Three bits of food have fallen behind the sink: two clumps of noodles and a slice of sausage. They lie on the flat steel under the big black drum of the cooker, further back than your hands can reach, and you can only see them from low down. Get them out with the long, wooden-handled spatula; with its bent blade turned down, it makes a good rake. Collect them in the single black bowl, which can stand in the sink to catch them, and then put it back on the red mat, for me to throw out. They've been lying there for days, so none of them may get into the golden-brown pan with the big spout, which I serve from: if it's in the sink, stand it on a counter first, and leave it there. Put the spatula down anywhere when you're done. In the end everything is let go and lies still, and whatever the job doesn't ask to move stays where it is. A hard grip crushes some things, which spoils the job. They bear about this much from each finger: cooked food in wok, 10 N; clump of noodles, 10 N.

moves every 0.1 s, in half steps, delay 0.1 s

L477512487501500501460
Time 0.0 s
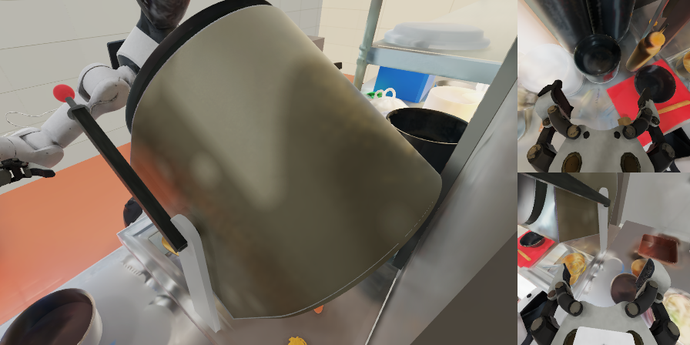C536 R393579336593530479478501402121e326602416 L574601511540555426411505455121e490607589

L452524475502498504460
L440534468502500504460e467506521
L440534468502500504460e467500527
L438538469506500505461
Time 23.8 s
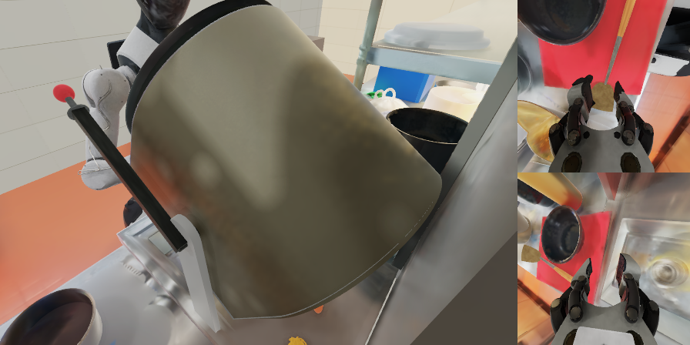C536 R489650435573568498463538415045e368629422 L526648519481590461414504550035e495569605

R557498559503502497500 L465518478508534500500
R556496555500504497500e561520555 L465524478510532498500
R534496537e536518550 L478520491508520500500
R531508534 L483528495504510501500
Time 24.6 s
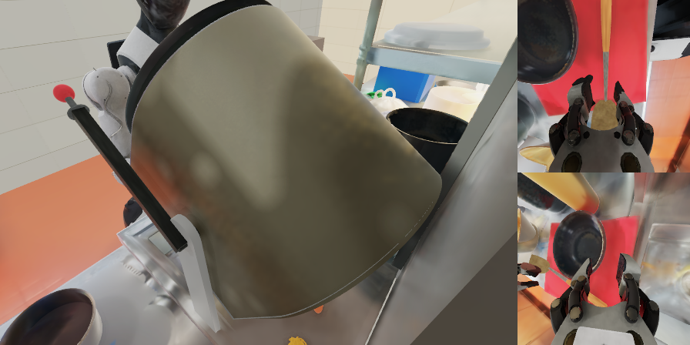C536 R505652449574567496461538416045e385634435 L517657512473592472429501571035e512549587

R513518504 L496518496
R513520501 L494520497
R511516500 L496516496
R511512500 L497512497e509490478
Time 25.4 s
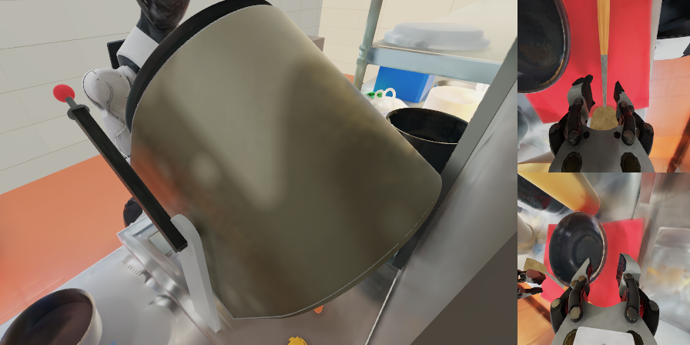C536 R509657449575566496461539416045e387636444 L515662511473592473429501571035e515547580

R503504500 L499504499
hold
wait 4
R506504500 L498504496
R508508500501502499500 L497508494
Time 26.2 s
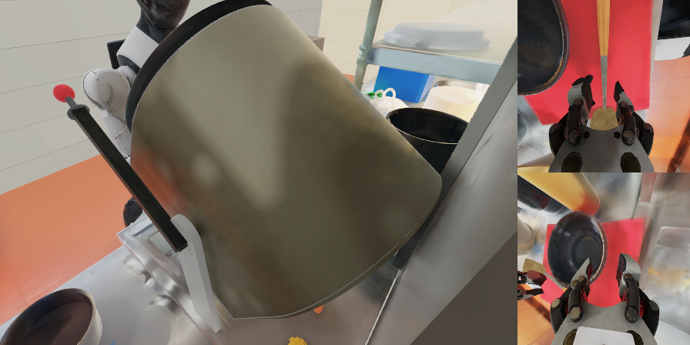C536 R510658449574567496461539416045e387636444 L515663510473592472429501571035e516547579

R511510500 L494510497
R506508500 L496508499
R506508500 L496508496
R508506500 L496510496
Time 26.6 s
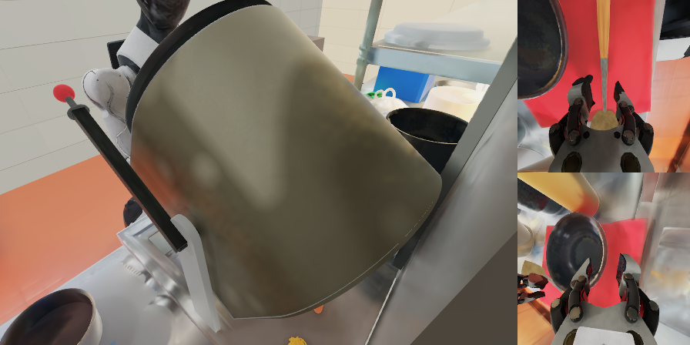C536 R512660449575566496461539417045e388636445 L514665510473592472429501571035e517547577

R511508500 L493512496
R508504500 L496508499
R507506498 L497508497
R510506498 L496510496
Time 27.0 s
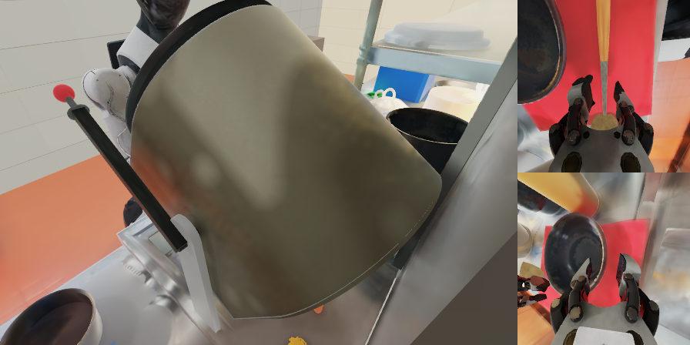C536 R513662449575566496461540417045e389636446 L513667509473592472429501571035e518548575

R513508498 L494510495
R508504500 L496506499
R507504498 L497508497
R510506498 L496510496
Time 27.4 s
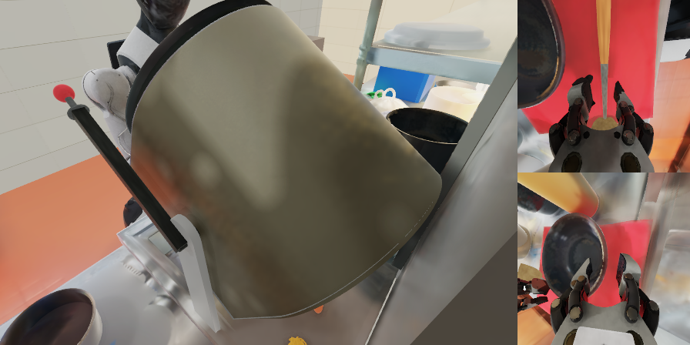C536 R515663449575566496461540417045e390635446 L512668508473592472429501571035e518548573

R513508498 L494512495
R508504500 L497508497
R507504498 L496508499
R510506498 L496510496
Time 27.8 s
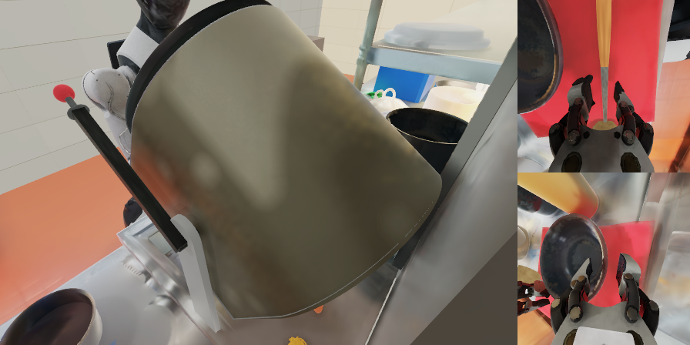C536 R516665449575566496461540417045e392635447 L512670507473592472429501571035e519549571

R510508498 L493510496
R508504500 L496506496
R504500498 L497506497
L499508499
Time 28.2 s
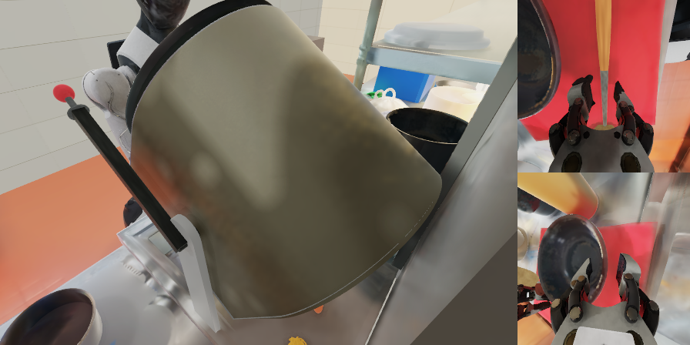C536 R518666449575566496461539417045e393635447 L511672506473592472429501571035e520550570

L497508500
L497506500
L499506499
L499506499
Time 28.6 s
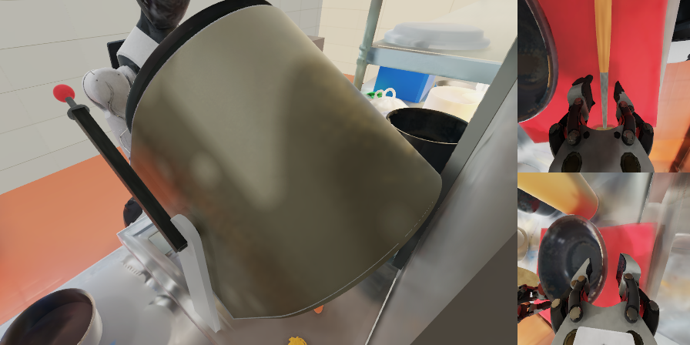C536 R518666449575566496461540417045e393635447 L510673506473592472429501571035e520550569

L499506499
L499506499
L500502500
hold
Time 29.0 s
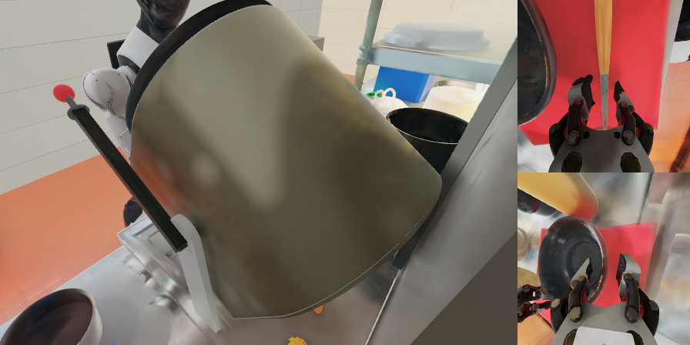C536 R518666449575566496461540417045e393635447 L510674506473592472429501571035e521551568

hold
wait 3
R500500500500500500460 L500498500500500500464
R500500500500500500460 L500498500500500500464
R500500500500500500468 L499500501500500500477
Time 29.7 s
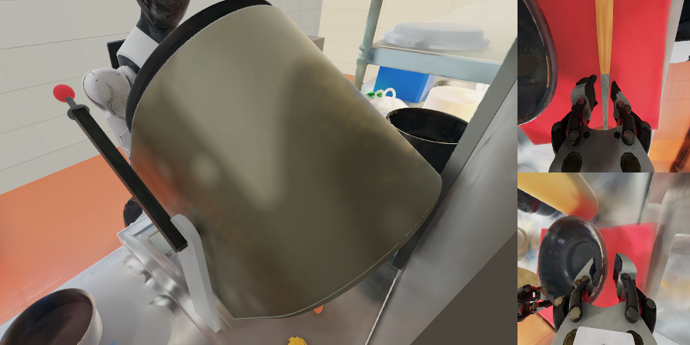C536 R518666449575566496461540417023e393635447 L510674506473592472429501571017e521551568

R500500500500500500488 L499500501500500500489
R500504500499500501495 L499500501500500500489
R500502500499500501495 L500500500500500500489
R499502499500500500495
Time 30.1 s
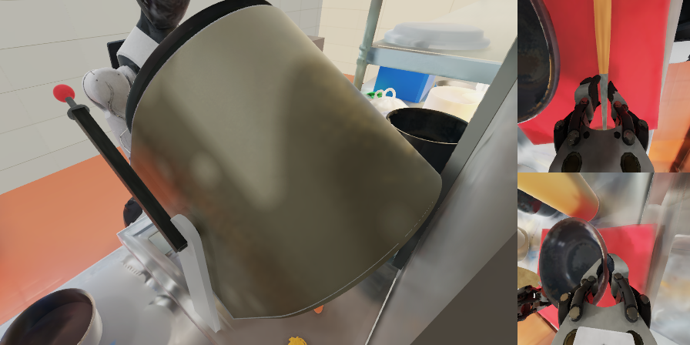C536 R518665449575566496461539417006e393635447 L510674506473592472429501571012e521551568

hold
hold
hold
hold
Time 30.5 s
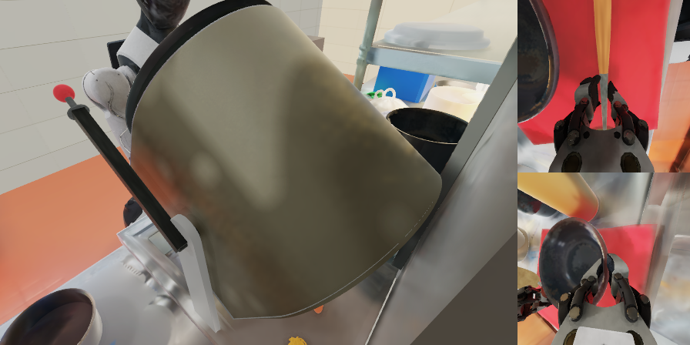C536 R518665449575566496461540417006e393635447 L510674506473592472429501571012e520551569

R483470495 L499482501
R466438490501502501495 L497462503
R459446467 L497450497
R459474453498502496495 L498448496
R453498439497506500495 L495452490501502501490
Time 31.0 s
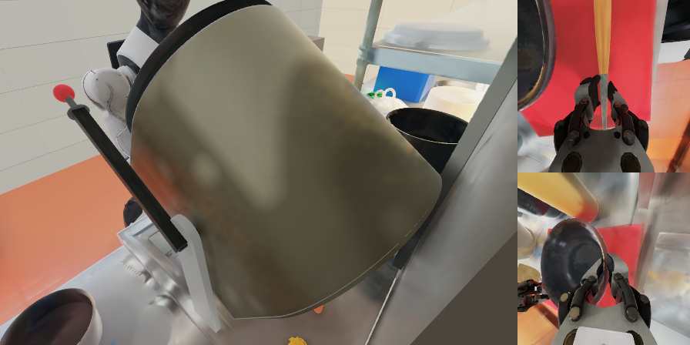C536 R512658445575566496460540418006e389635443 L510667506473592473429500571012e519548572

R451500441 L494456486503502503490
R453498442500504500495 L492466479506502503490
R451500441500506500495 L492474476506502503490
R453500442500506500495 L489480473506504503490
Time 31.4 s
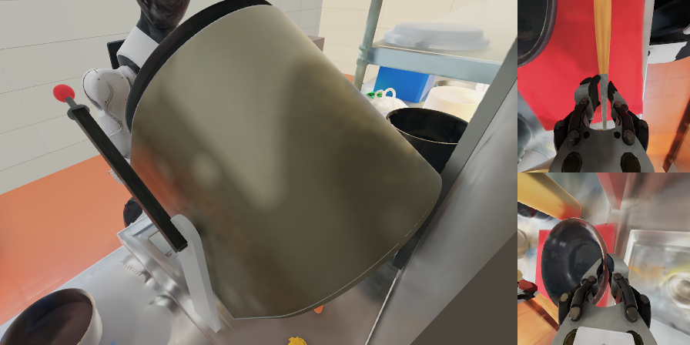C536 R502658434574567493457539419006e379636439 L508660504471593476430496571012e518544572

R451500441 L491484475507504504490
R451498441499506499495 L492488473507504504490
R451498441499506499495e453496497 L492492473509504503490
R451500444500504500495 L491494472509504503490
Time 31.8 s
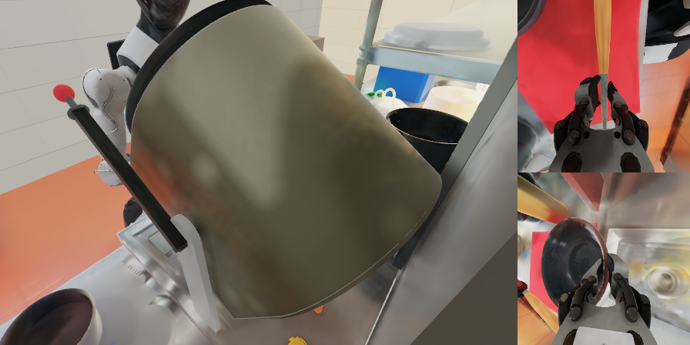C536 R492659423574567491455539420006e370635436 L506657499468593482432490572012e519541564

R451500441500506500495 L489492471509504505490
R451498441 L491492472509502505490
R453498442499506499495 L491492472509502503490
R453498439499506499495 L491492472509504503490
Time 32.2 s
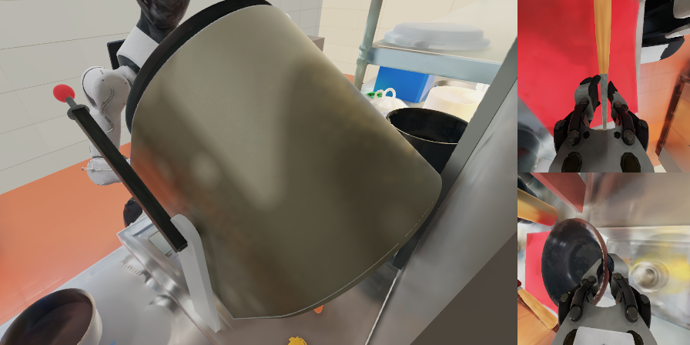C536 R483659412573567489452539421006e361633435 L503655494464593488433483572012e520539554

R453500442 L491492472507504504490
R451498441500506500495 L491494472507504504490
R450498439500506500495 L491494472507504504490
R453502442499506499495 L491492472509502503490e491488442
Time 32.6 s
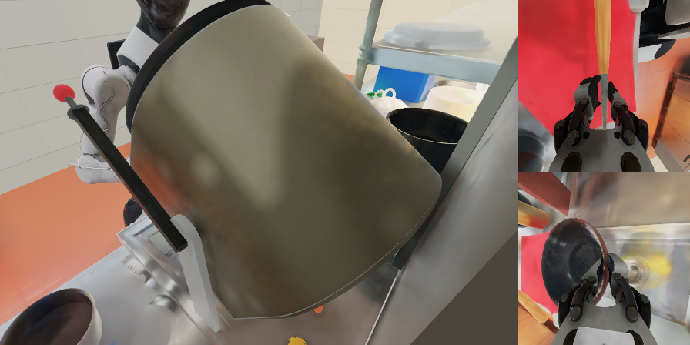C536 R472659400573567487450540423006e353631433 L501654488461592495436476573012e520538544

R453508439499506499495 L491492472510502504490e488488442
R456522445 L491492472510504504490
R457530443499506501495 L492492471507504504490
R465546453 L489492471507504504490
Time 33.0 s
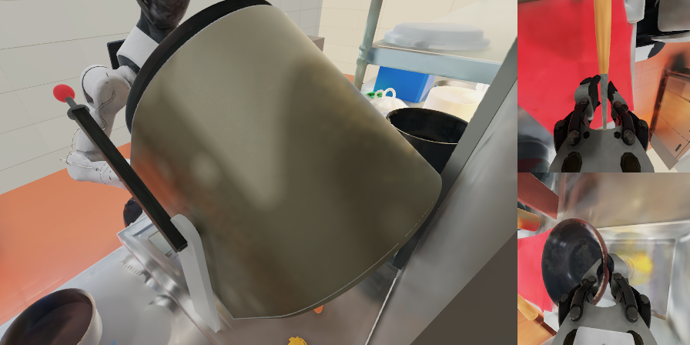C536 R465662390573566485449540424006e348629433 L499653484458591501437470572012e518537534

R473554461 L491492472507502504490
R482566472 L491492472507502504490
R489568479 L491492472509504503490
R498572490 L489494471509504503490
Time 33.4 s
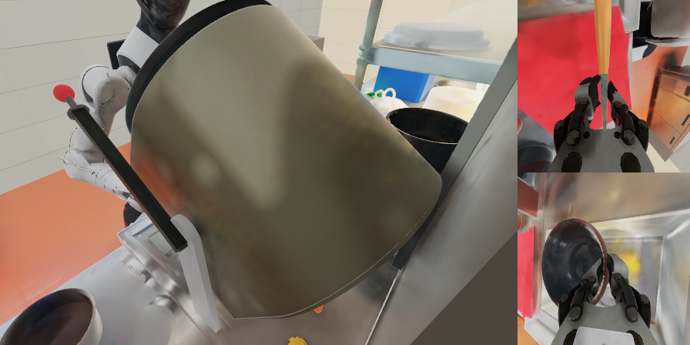C536 R460673383573566483447539424006e346628433 L497651478455589507440464571012e516537526

R504574496 L489494471507502504490
R507566498 L491494475507502504490
R506556500e523514513 L494494478507502504490
R507542501e522512512 L495496482506502503490
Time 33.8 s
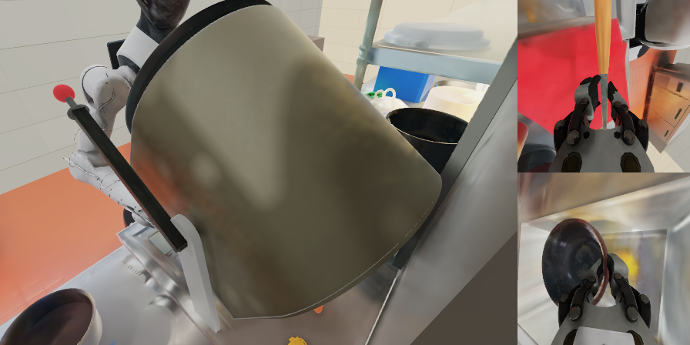C536 R459687381572567483447538424006e349630435 L494650474453587513442458570012e513538519

R507522501 L494496486
R507516498 L491496486
R508518500 L494496489501502501490
R506520500 L495496490e518538516
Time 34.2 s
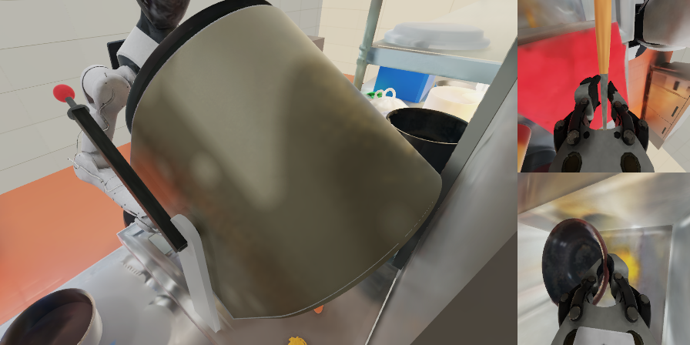C536 R460693381572567483447539425006e351631436 L494649472453587516443456569012e516543520

R507516501 L494496489502500504490e515534514
R506512500 L495496487
R507512501 L495498490
R506512500 L497496492
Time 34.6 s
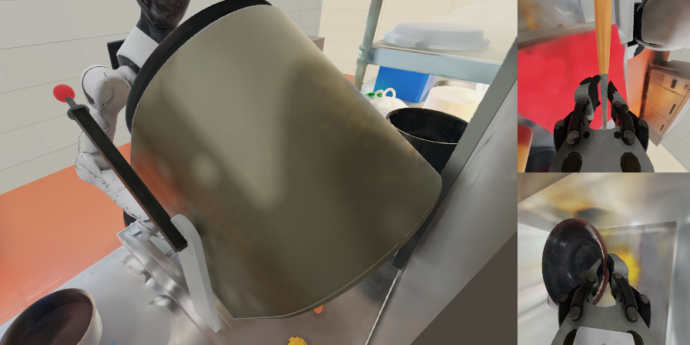C536 R460696381572567483447539425006e352632436 L493649470452586517444455569012e518548522

R507512501 L497496492501500501490
R504510501 L498498493e506520505
R503506503 L497498494e506516505
R503502503
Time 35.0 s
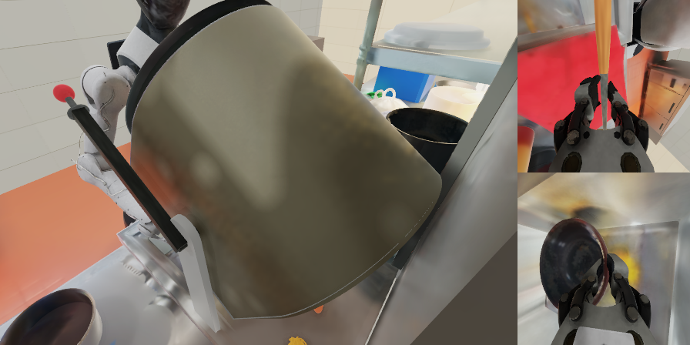C536 R460698381573567483447539425006e353632436 L493649469452586518444454569012e518550521

R503502503
R503502503
hold
hold
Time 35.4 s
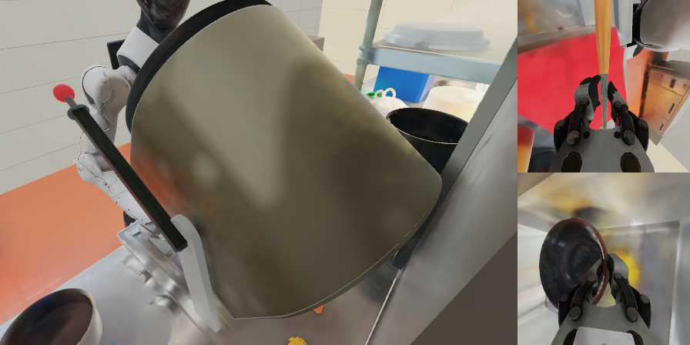C536 R461698381573567483447539425006e354632436 L493648469451586518444454569012e518551522

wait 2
R500500500500502500540
R500500500500502500540
R501498501501502499540
R501496499501500499524
R501498499500500500511
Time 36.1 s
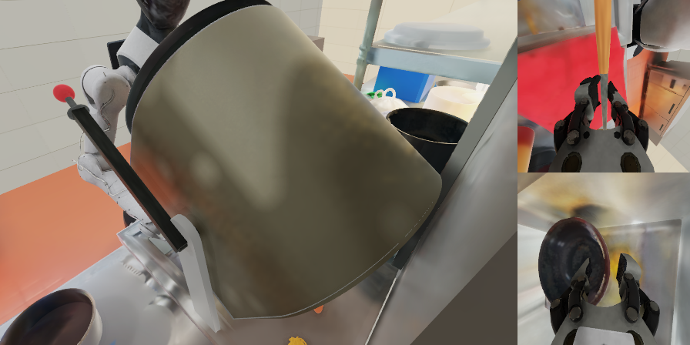C536 R461699381573567483447539425050e354632436 L493648469451586518444454569012e518551522

hold
hold
hold
hold
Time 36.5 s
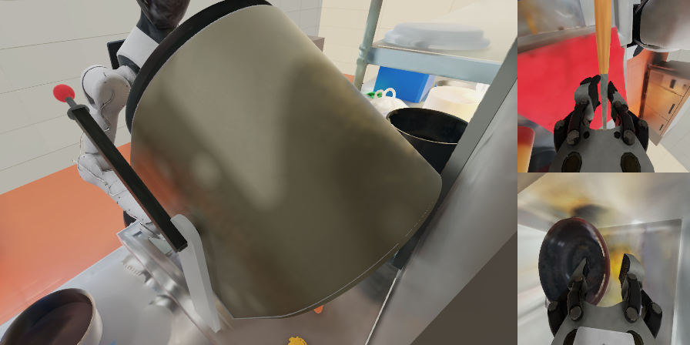C536 R461699381572567483446539425057e353632436 L493648469451586518444454569012e518551522

R486452503
R469408507
R462384508491496495500
R461390515484492493500
R472422524476488491500
